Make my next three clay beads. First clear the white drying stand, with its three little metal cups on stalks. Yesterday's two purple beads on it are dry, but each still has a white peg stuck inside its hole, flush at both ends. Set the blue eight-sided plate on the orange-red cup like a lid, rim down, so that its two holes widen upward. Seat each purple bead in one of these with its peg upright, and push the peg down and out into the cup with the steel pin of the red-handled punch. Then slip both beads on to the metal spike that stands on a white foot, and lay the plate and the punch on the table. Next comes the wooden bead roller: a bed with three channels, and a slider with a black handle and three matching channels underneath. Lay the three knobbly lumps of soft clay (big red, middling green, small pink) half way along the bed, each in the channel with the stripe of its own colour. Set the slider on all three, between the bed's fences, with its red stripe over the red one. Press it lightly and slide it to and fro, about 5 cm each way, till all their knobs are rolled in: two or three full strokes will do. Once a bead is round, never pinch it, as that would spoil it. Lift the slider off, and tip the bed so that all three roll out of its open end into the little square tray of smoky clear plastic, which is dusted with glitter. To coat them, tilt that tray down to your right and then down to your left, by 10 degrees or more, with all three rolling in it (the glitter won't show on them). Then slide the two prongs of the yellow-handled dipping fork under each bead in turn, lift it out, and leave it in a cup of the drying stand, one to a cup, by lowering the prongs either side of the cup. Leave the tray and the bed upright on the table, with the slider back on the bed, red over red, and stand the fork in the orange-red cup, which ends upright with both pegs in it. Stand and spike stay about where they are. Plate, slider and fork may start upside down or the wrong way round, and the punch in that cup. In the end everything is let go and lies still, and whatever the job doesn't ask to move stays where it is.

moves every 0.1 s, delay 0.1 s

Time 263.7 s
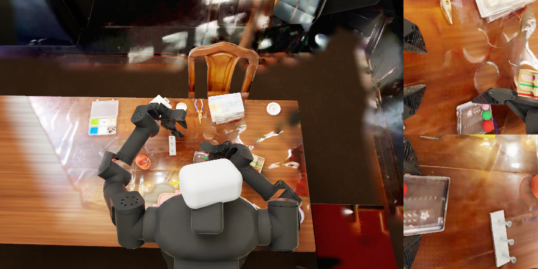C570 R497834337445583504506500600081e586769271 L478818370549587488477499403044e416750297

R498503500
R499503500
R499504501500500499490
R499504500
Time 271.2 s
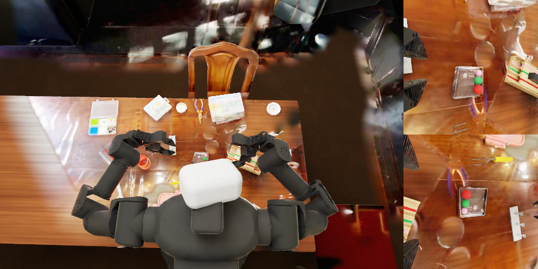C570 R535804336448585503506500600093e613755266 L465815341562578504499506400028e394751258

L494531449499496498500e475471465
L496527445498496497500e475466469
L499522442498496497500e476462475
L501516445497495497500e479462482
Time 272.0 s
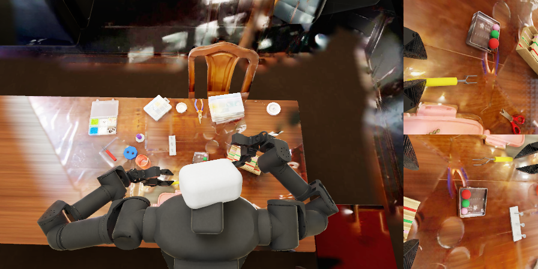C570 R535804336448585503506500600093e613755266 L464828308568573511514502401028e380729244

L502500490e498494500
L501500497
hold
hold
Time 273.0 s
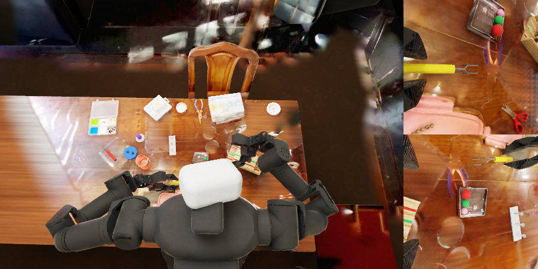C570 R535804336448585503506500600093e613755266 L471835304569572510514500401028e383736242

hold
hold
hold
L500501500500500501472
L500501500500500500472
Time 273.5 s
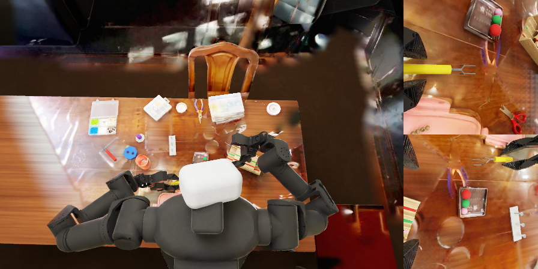C570 R535804336448585503506500600093e613755266 L471835305569572510514500401024e384737242

L501500500500501500481
L500500500500500500487
L500500500500500500487
L501500500500500500487
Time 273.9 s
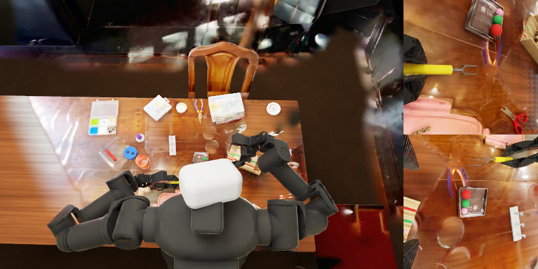C570 R535804336448585503506500600093e613755266 L471835305568572510514500401013e384737242

L501487500
L501474500
L500468501
L499469500
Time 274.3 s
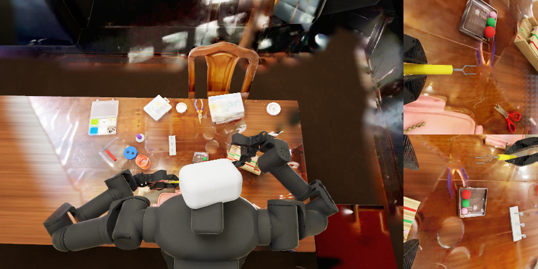C570 R535804336448585503506500600093e613755266 L471827305568572510515500401013e381732243

L499481500
L500494500
hold
hold
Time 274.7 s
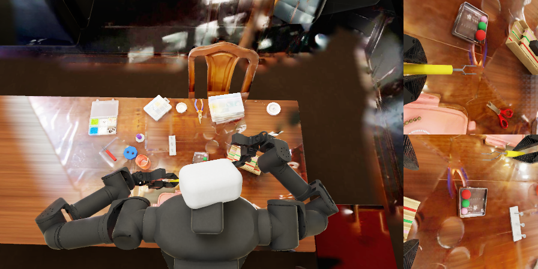C570 R535804336448585503506500600093e613755266 L471823305568573510514500401014e379727245

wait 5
L499500501500501500490e501502500
L499502504500503502490e503508501
L497505510500505505490e506516502
L498504516500507507490e510524505
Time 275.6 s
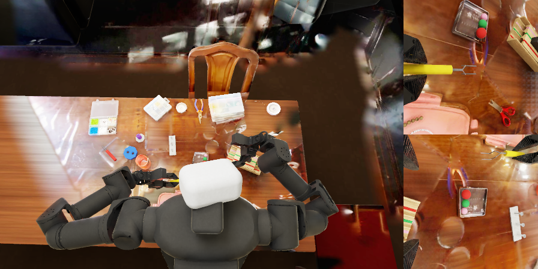C570 R535804336448585503506500600093e613755266 L471824305566575506509500400014e380731246

L499502524500507507490e514529510
L502497531500506508490e517532516
L503492536500505509490e519533523
L508484540501505507490e521531529
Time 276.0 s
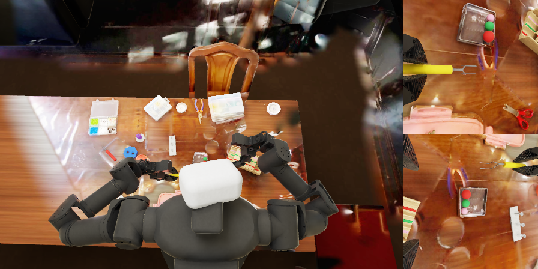C570 R535804336448585503506500600093e613755266 L470825314557582499500499400014e386740250

L511478541501504506490e522528533
L511475538500502506490e522523534
L513474532501501504490e519516532
L512477525e515510525
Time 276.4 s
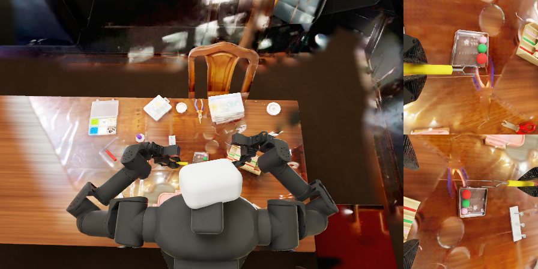C570 R535804336448585503506500600093e613755266 L474815329548588497495499400014e394751262

L508485514500500501490e509506516
L503494507e504502508
L501499502
hold
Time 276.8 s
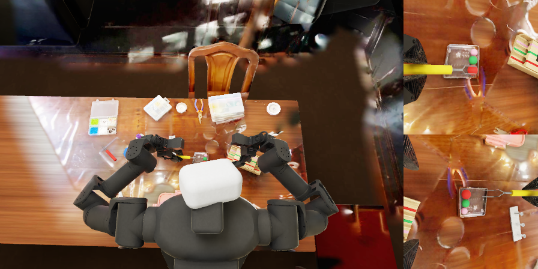C570 R535804336448585503506500600093e613755266 L476811333547588497495499400014e398753267

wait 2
L500509500e501501498
L500523500e503505495
L500527498e504506494
L500517496e503504495
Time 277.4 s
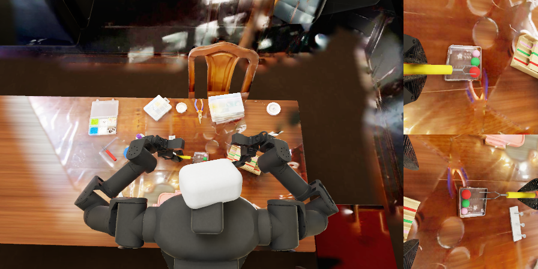C570 R535804336448585503506500600093e613755266 L476817333547588497495499400014e398754266

L499506498
L500501499
hold
hold
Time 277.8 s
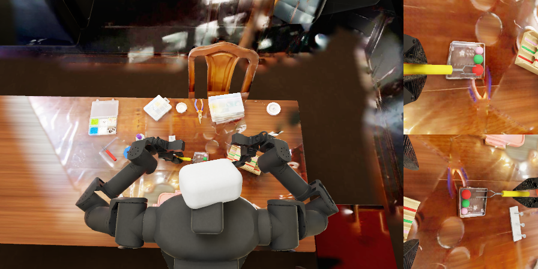C570 R535804336448585503506500600093e613755266 L476819333547588497495499400014e399755265

hold
L500509501e502502498
L500525500e505505496
L501531497e506506495
L501520495e503504497
L501506498
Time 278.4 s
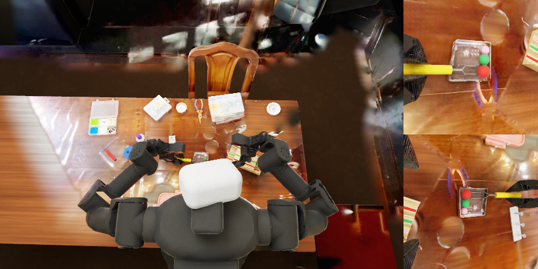C570 R535804336448585503506500600093e613755266 L476827333547588497496499400014e400756265

hold
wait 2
L500502500
L500503500
L503502499
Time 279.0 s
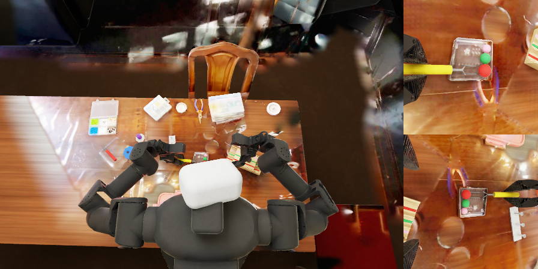C570 R535804336448585503506500600093e613755266 L476828333547588497496499400014e401757265

L506501499
L506500500
L505499500
L505500499
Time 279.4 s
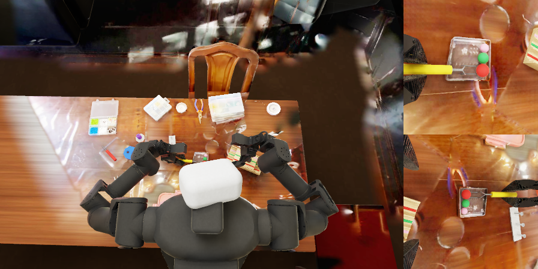C570 R535804336448585503506500600093e613755266 L478828332547588497496499400014e402757265

L505500499
L505499500
L504499500
L504499500
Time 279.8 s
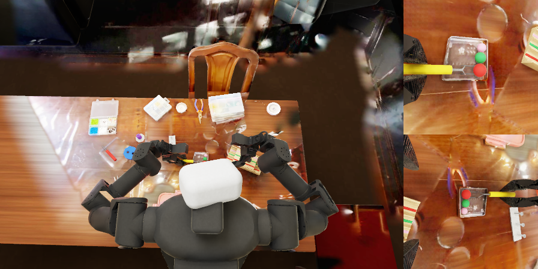C570 R535804336448585503506500600093e613755266 L480828332547588497496499400014e403758265

L504500500
L505499500
L504500499
L504499499
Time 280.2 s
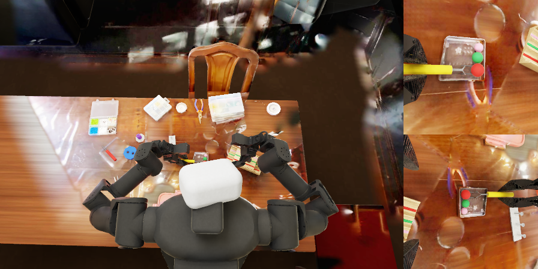C570 R535804336448585503506500600093e613755266 L481828332547588497496499400014e404759266

L504499500
L504499500
L504500500
L503500500
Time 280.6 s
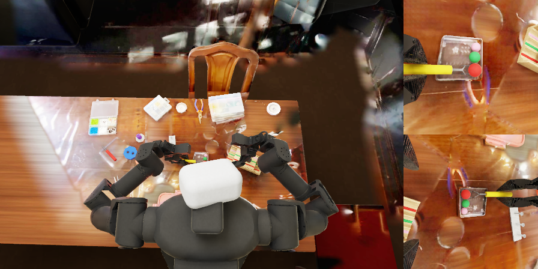C570 R535804336448585503506500600093e613755266 L482828332547588497496499400014e404759266

L502500500
hold
hold
hold
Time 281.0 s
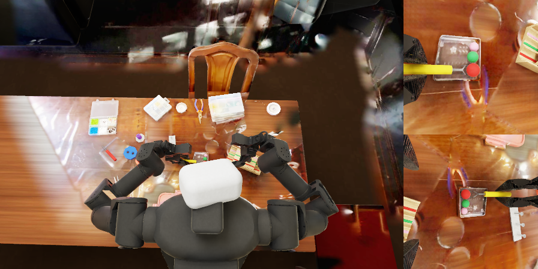C570 R535804336448585503506500600093e613755266 L483828332547588497495499400014e405759266

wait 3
L499501500500500498490
L498502500500500496490
L496504500500500495490
L495504500500500495490
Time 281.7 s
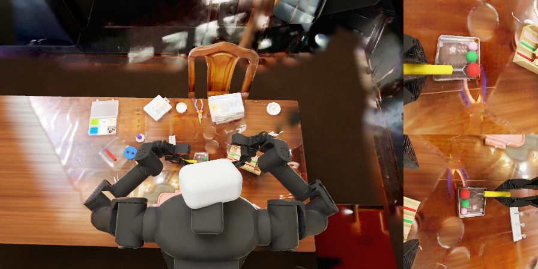C570 R535804336448585503506500600093e613755266 L483829332551586496494499400014e404759265

L495504500500499495490
L495504501500499495490
L495503500500499495490
L494502501500499495490
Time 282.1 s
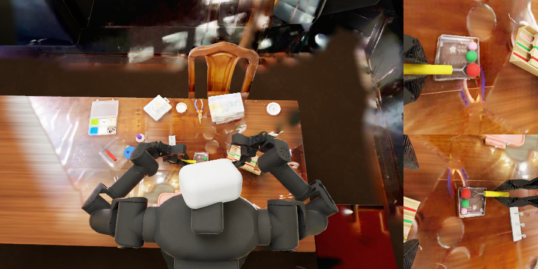C570 R535804336448585503506500600093e613755266 L483830332557582496495499400014e403759262

L495499500500500495490
L495496501500500496490
L495492501500499497490
L495489501500499497490
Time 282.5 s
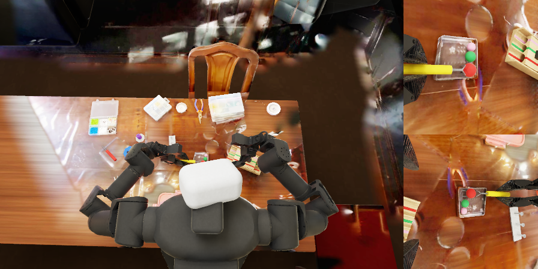C570 R535804336448585503506500600093e613755266 L482828332563578496495499400014e401758261

L488474505
L479462510
L474455515
L474454516
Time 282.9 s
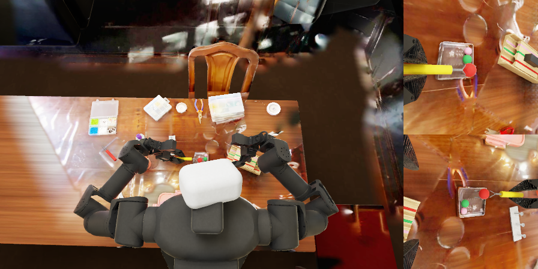C570 R535804336448585503506500600093e613755266 L476816334564576495495498400014e397754261

L484472511
L493490506
hold
hold
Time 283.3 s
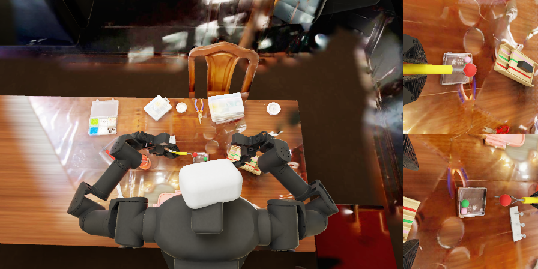C570 R535804336448585503506500600093e613755266 L472809337564577496495499400014e395751262

L495500504e501500501
L483504516501498500490e503502503
L466509531502495501490e506505505
L451514537502493501490e508507507
L444517536501492500490e510508508
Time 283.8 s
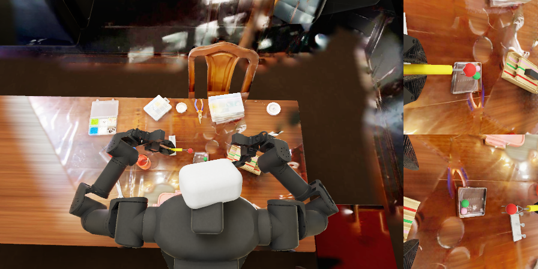C570 R535804336448585503506500600093e613755266 L461813346564577500499501400014e396753264

L443519528499492500490e510508509
L449519519499493499490e510507508
L460516511499494499490e508506507
L475511505499496499490e506504504
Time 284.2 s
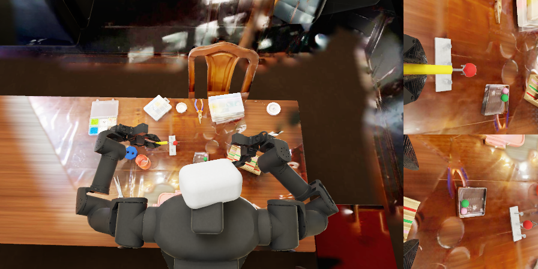C570 R535804336448585503506500600093e613755266 L441821354564577504507499400014e400755266

L490503503e503502503
L498500503
L500499502
hold
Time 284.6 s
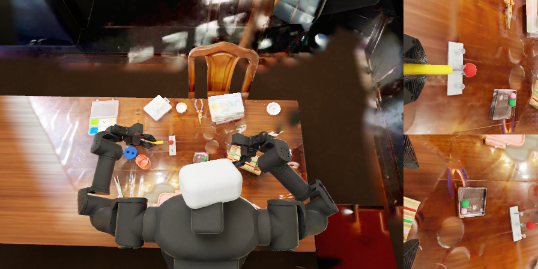C570 R535804336448585503506500600093e613755266 L438822355564577505509499400014e401756267

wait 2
L500501501
L500503501
L499505501
L500505500
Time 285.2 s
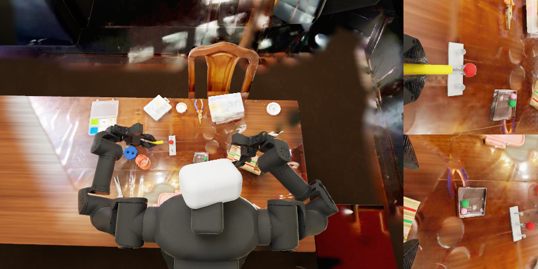C570 R535804336448585503506500600093e613755266 L438822355564577505509499400014e401756267

L501504500
L501504500
L500504500
L500504500
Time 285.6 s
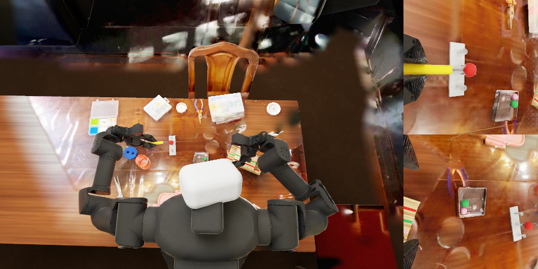C570 R535804336448585503506500600093e613755266 L438824355564577505509499400014e402757267

L501504500
L501504500
L501504500
L500503501
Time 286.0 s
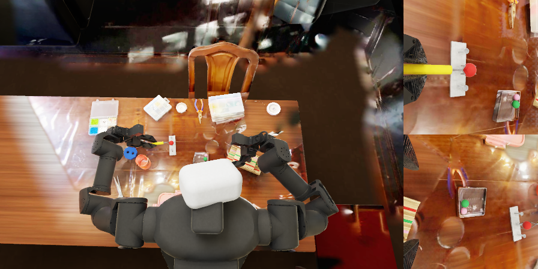C570 R535804336448585503506500600093e613755266 L438825355564577505509499400014e402757267

L500504501
L500504500
L501504500
L501503500
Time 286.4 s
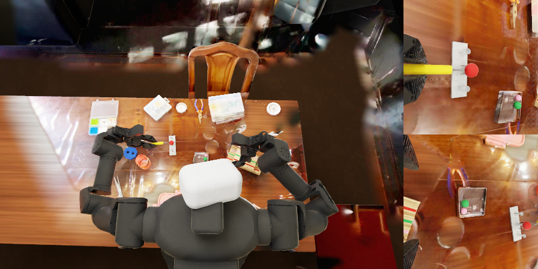C570 R535804336448585503506500600093e613755266 L438826355564577505509499400014e402757268

L501502500
hold
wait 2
L490503499e499499502
L472507497e497496505
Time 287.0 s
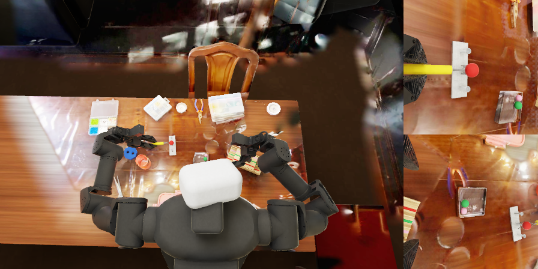C570 R535804336448585503506500600093e613755266 L438827355564577505509499400014e402757268

L465508496e496495506
L477503499e497496504
L493499501
L499498501
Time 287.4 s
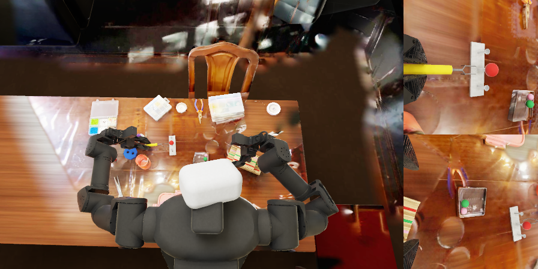C570 R535804336448585503506500600093e613755266 L429830354564577505509499400014e401756269

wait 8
L500484500
L500467500
L499458501
L499459499
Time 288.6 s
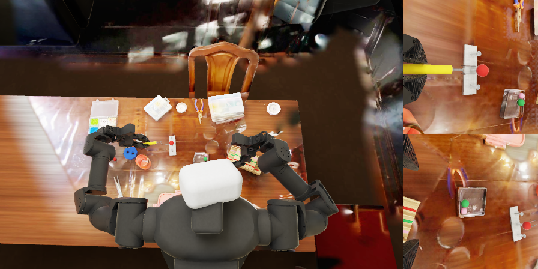C570 R535804336448585503506500600093e613755266 L429821355564576505509499400014e399754268

L500460499
L500460500e482482495
L500476500e486485498
L498495498
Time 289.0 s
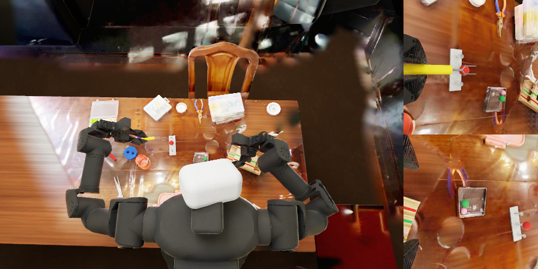C570 R535804336448585503506500600093e613755266 L429803355564576506509500400014e394750265

L502504497
L501503498
L501502499
L501502499
L501502499
L501502499
L501502499
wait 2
L507506497498501501490e502502501
L524520490496503504490e508509501
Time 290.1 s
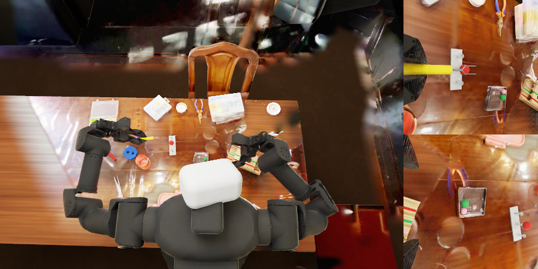C570 R535804336448585503506500600093e613755266 L429805354563577504509498400014e394750265

L549532483494506508490e516517502
L570536477495508510490e523522502
L583530475498510510490e527525502
L586518476501509508490e529524503
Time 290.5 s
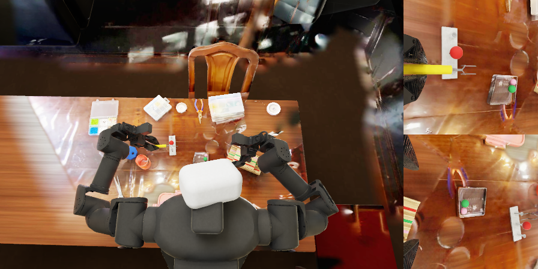C570 R535804336448585503506500600093e613755266 L447817347552585496503493400014e399755265

L581505480504507505490e527521502
L566496486505505503490e523516502
L543493491504503501490e515510501
L520495496502502499490e506504500
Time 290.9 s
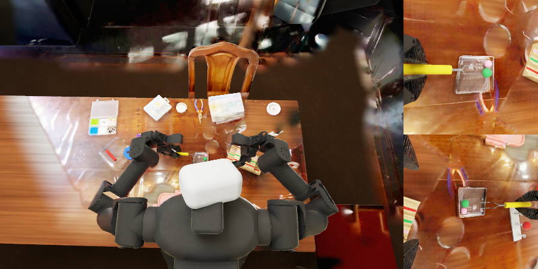C570 R535804336448585503506500600093e613755266 L476820339545589496496498400014e409762266

L505498500
hold
hold
hold
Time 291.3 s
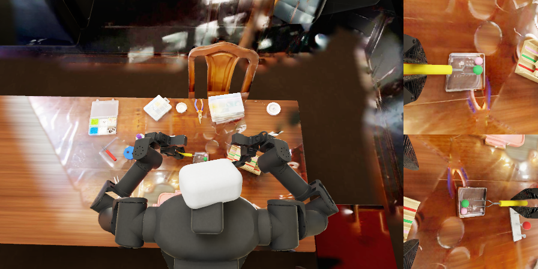C570 R535804336448585503506500600093e613755266 L477820339546589496495499400014e410763265

L500508501e501501498
L500523500e504503496
L501528497e505504494
L501517495e503502496
L501505497
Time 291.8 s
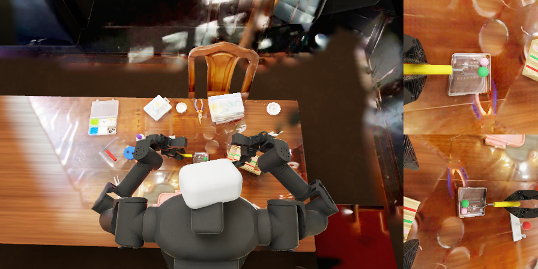C570 R535804336448585503506500600093e613755266 L477827339546589497495499400014e411764264

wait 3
L500502499
L500503499
L503503499
L505501499
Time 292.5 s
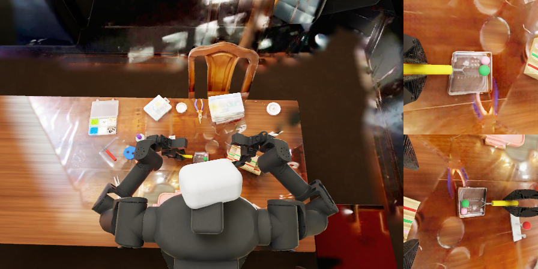C570 R535804336448585503506500600093e613755266 L478828339546589497495499400014e412764264

L506500500
L505500500
L505500500
L505500500
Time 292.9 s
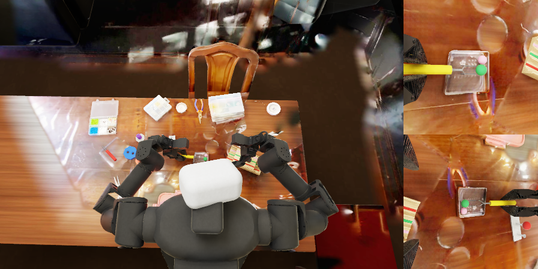C570 R535804336448585503506500600093e613755266 L479828338546589497495499400014e412765264

L505500500
L504500500
L504500500
L503500500
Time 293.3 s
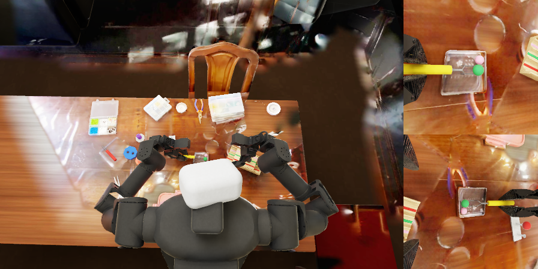C570 R535804336448585503506500600093e613755266 L481828338546589497495499400014e413765265

L503500499
L504500500
L505500500
L505500500
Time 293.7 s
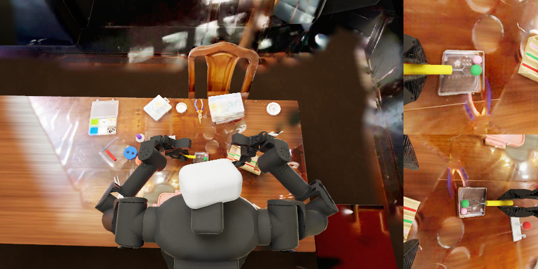C570 R535804336448585503506500600093e613755266 L483828338546589497495499400014e414766265

L504500500
L503500500
hold
hold
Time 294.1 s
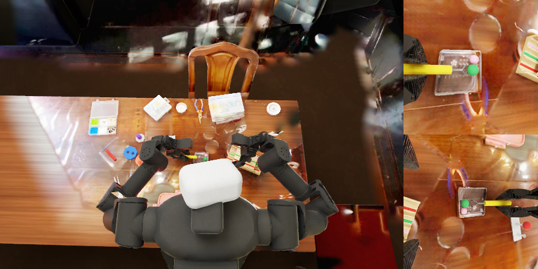C570 R535804336448585503506500600093e613755266 L484828338546589497495499400014e415766265

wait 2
L499501500500500498490
L498502500500500496490
L496504500500499495490
L494504501500499495490
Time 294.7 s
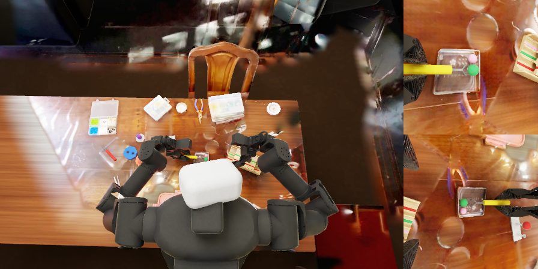C570 R535804336448585503506500600093e613755266 L484829338550586496495499400014e414766264

L494504501500499495490
L494503502500499495490
L495502501500500495490
L495501501500500495490
